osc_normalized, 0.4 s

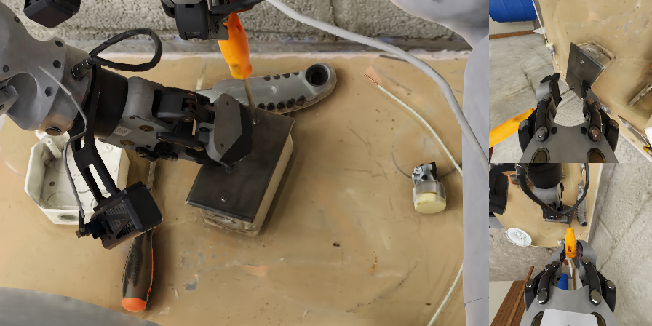R 469 5 219, 4 -2 -100, 100 2 4, 19. L 431 17 69, 1 -78 -63, 0 63 -78, 36. Camera -4 -180 979, 41 18 -89, 11 -98 -14

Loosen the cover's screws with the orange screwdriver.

[-0.014, 0.001, 0.000, -0.002, -0.003, 0.460, 1.00, 0.000, 0.000, 0.000, 0.000, 0.000, 0.000, 0.37]
